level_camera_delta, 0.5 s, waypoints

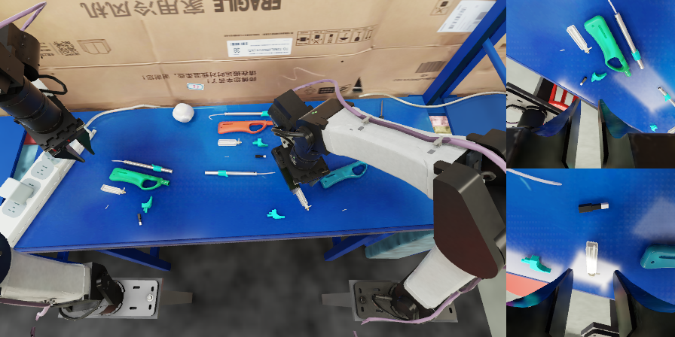R 104 653 248, -7 99 9, 91 3 41, 43. L -354 528 273, -8 99 9, 72 -1 70, 19. Camera 702, -1 91 41, 100 1 0

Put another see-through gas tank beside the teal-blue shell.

R495502500499500500499 L496485500506500504499
